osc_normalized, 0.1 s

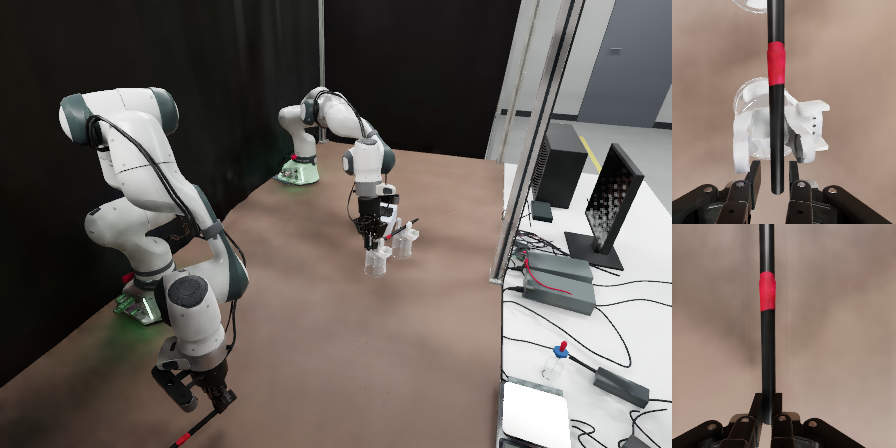R 400 -777 58, 0 2 -100, -95 33 1, 11. L 558 -123 126, 15 -23 -96, 89 -40 24, 27. Camera 838 -1166 854, -31 80 -52, 93 37 0

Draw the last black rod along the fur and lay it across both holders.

[0.067, 0.164, 0.021, -0.004, -0.007, 0.081, 1.00, -0.003, 0.004, 0.019, 0.000, 0.000, 0.000, 0.39]
